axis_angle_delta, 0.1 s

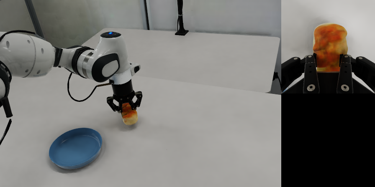R 685 -35 44, 3 1 -100, 61 -79 0, 40. Camera -12 -619 736, 67 49 -55, 51 -85 -13

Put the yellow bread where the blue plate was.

position: 2.6 1.9 -0.1; rotation: -0.36 0.72 -0.60 1.8; gripper: 0.0
